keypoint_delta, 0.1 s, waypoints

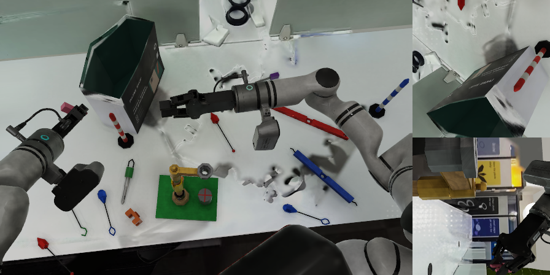R -77 693 328, -99 0 -15, 0 -100 0, 28. L -260 704 321, 7 69 72, -71 54 -45, 22. Camera 1017, 0 93 36, 100 0 0

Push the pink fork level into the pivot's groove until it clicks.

R500500499501506501500497500 L504494500520501495485523480
